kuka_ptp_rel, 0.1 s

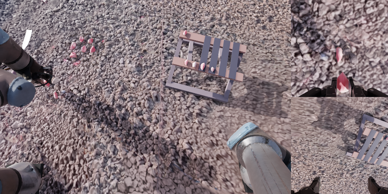R joints 44 -125 110 -94 -70 -42, 380 -539 418, 47 2 -88, -2 100 1, 87. L joints 64 -89 133 -134 -90 -47, 409 421 63, 0 0 -100, -36 93 0, 24. Camera 66 -5 764, 34 -2 -94, -3 -100 1

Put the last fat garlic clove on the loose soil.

R: GRIP(87.6)
L: PTP_REL {A1 -0.73, A2 3.44, A3 -4.02, A4 0.57, A5 0.03, A6 5.28}
L: GRIP(0.0)
